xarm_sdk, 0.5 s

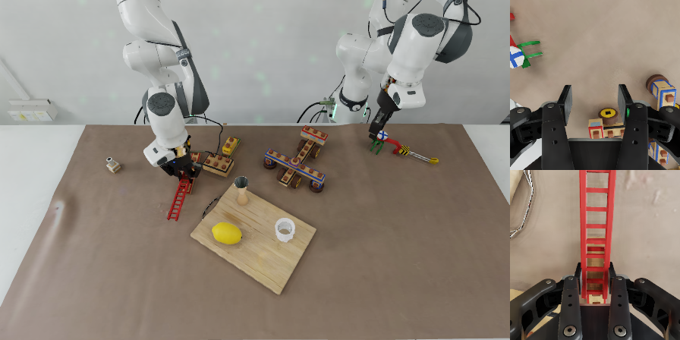R 463 -277 51, 0 0 -100, -12 -99 0, 32. L 400 342 220, 0 0 -100, 77 -64 0, 49. Camera 1043 -50 897, -59 1 -81, 1 100 1
right.set_servo_cartesian([462.6, -276.9, 50.7, -179.9, 0.3, -6.8])
right.set_gripper_position(309)
left.set_servo_cartesian([400.4, 341.6, 220.0, -179.9, 0.2, 50.5])
left.set_gripper_position(477)

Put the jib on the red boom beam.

right.set_servo_cartesian([462.1, -278.3, 47.7, -180.0, 1.3, -6.0])
right.set_gripper_position(2)
left.set_servo_cartesian([400.5, 341.6, 220.0, -179.9, 0.2, 50.5])
left.set_gripper_position(482)
